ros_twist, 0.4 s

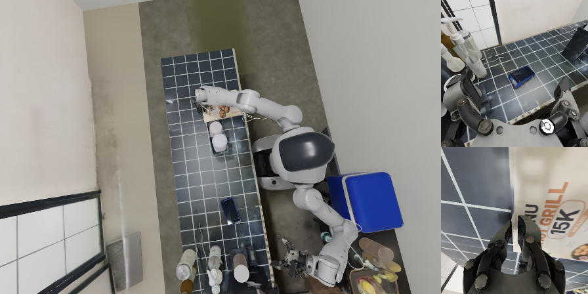R 532 -471 14, 15 1 -99, -99 -7 -15, 9. L 256 439 381, 88 -40 -26, -41 -91 1, 121. Camera 449 17 1332, -1 -13 -99, -99 15 -1

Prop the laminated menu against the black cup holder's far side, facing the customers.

right_twist: {linear: {x: -0.033, y: 0.004, z: 0.198}, angular: {x: -0.04, y: 0.02, z: 0.16}}
right_gripper: {position: 0.000}
left_twist: {linear: {x: 0.000, y: 0.000, z: 0.000}, angular: {x: 0.00, y: 0.00, z: 0.00}}
left_gripper: {position: 0.121}
